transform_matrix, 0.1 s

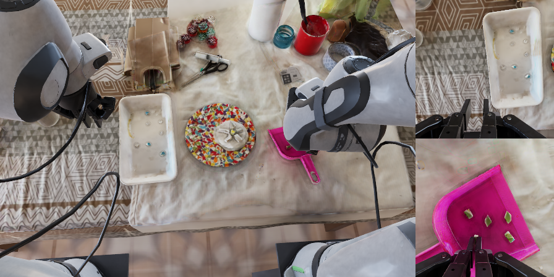R 339 -316 29, -1 1 -100, 96 -27 -1, 5. L 346 221 206, 0 1 -100, -5 -100 0, 21. Camera -3 -2 863, 41 -5 -91, -6 -100 2
right matrix: 0.271 0.962 -0.006 0.339 0.962 -0.271 0.007 -0.316 0.005 -0.007 -1.000 0.029; gripper: 0.005
left matrix: 0.999 -0.054 -0.002 0.346 -0.054 -0.999 0.005 0.221 -0.002 -0.005 -1.000 0.206; gripper: 0.021

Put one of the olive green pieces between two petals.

right matrix: 0.295 0.956 -0.009 0.337 0.956 -0.294 0.014 -0.313 0.010 -0.013 -1.000 0.058; gripper: 0.000
left matrix: 0.998 -0.055 -0.002 0.346 -0.055 -0.998 0.005 0.221 -0.002 -0.005 -1.000 0.206
